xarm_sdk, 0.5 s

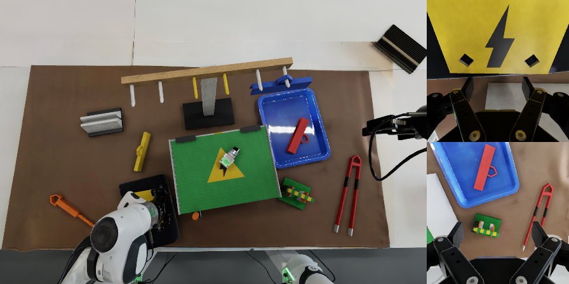R 546 -424 382, -1 -1 -100, -12 -99 1, 87. L 323 175 68, 4 -23 -97, 99 17 0, 75. Camera 454 18 866, 15 -2 -99, 0 -100 2
right.set_servo_cartesian([546.1, -424.2, 381.5, 179.6, 0.7, -6.8])
right.set_gripper_position(843)
left.set_servo_cartesian([323.4, 174.7, 67.6, -179.8, 13.3, 99.8])
left.set_gripper_position(725)

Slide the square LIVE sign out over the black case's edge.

left.set_servo_cartesian([324.6, 197.3, 67.7, -179.8, 13.3, 103.3])
